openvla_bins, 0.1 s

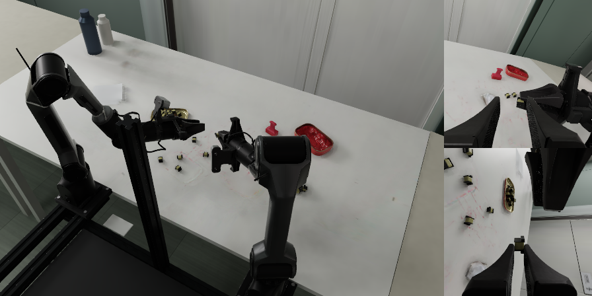R 2 -35 1127, -47 -39 79, -1 -90 -45, 12. L -71 -66 1110, 92 -14 38, 40 30 -87, 33. Camera 925, 0 -69 -72

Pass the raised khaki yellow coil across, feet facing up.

130 125 128 130 127 129 14 135 128 129 131 129 131 87
